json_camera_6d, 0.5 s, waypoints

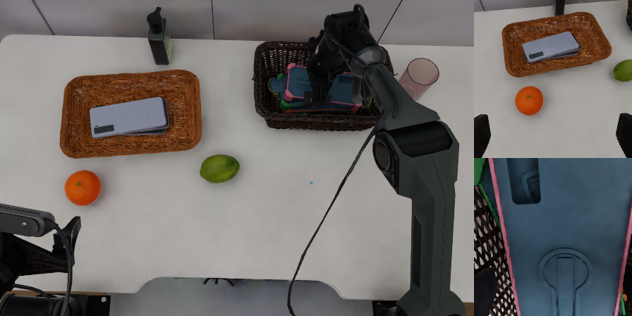R 168 -168 955, -9 24 97, -12 96 -25, 99. L -284 89 622, 13 -45 88, 99 15 -7, 100. Camera 907, 1 -35 -94
{"right": {"position": [0.168, -0.168, 0.955], "rotation": [0.989, 0.137, 0.059, -0.118, 0.960, -0.252], "gripper": 0.099}, "left": {"position": [-0.284, 0.089, 0.622], "rotation": [0.105, -0.878, -0.467, 0.986, 0.153, -0.066], "gripper": 0.100}}

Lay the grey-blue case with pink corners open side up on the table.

{"right": {"position": [0.168, -0.166, 0.957], "rotation": [0.990, 0.134, 0.047, -0.117, 0.958, -0.262], "gripper": 0.100}, "left": {"position": [-0.284, 0.088, 0.621], "rotation": [0.106, -0.878, -0.467, 0.986, 0.154, -0.066], "gripper": 0.100}}
